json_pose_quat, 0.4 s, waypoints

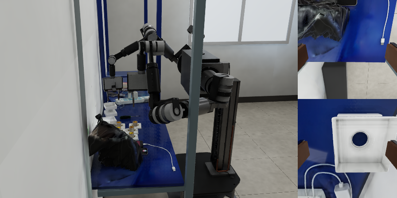R 580 -203 134, 0 0 -100, 97 23 0, 74. L 421 455 337, 1 -1 -100, -100 3 -1, 74. Camera 526 1773 847, -10 -93 -34, -99 11 0
{"right": {"position": [0.580, -0.203, 0.134], "rotation": [0.003, 0.622, 0.783, -0.001], "gripper": 0.074}, "left": {"position": [0.421, 0.455, 0.337], "rotation": [0.001, -0.697, 0.717, -0.004], "gripper": 0.074}}

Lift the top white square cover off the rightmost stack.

{"right": {"position": [0.567, -0.225, 0.078]}}
